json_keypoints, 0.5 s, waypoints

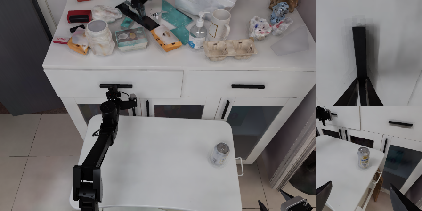R 253 -279 210, 84 48 -26, 49 -87 0, 88. L 657 353 212, 99 12 -4, -4 -1 -100, 13. Camera -33 71 1076, 58 8 -81, 13 -99 0
{"right": {"points": [152.1, -336.3, 241.5, 226.5, -232.4, 210.6, 279.4, -326.0, 210.4]}, "left": {"points": [537.7, 338.4, 216.7, 656.1, 352.8, 195.4, 657.3, 353.2, 228.7]}}

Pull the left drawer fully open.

{"right": {"points": [152.1, -336.5, 241.6, 226.5, -232.6, 210.7, 279.5, -326.2, 210.6]}, "left": {"points": [454.7, 327.7, 215.2, 573.1, 341.9, 198.9, 574.1, 342.3, 218.9]}}
